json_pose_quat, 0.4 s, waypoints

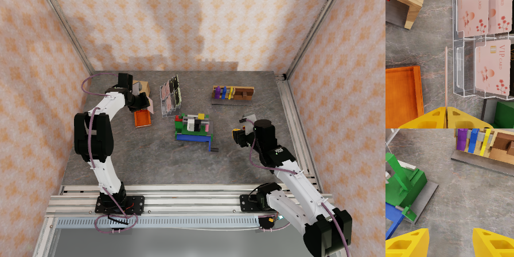R 272 -207 172, 76 29 -58, 34 -94 -1, 38. L 455 222 104, 42 -36 -83, 11 -89 44, 1. Camera -164 10 953, 49 -1 -87, -1 -100 1
{"right": {"position": [0.272, -0.207, 0.172], "rotation": [0.085, -0.876, -0.151, -0.450], "gripper": 0.038}, "left": {"position": [0.455, 0.222, 0.104], "rotation": [0.211, 0.952, 0.101, 0.197], "gripper": 0.001}}

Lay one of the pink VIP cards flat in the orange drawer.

{"right": {"position": [0.271, -0.208, 0.172], "rotation": [0.086, -0.876, -0.153, -0.448], "gripper": 0.037}, "left": {"position": [0.429, 0.273, 0.103], "rotation": [0.363, 0.898, 0.116, 0.219], "gripper": 0.000}}
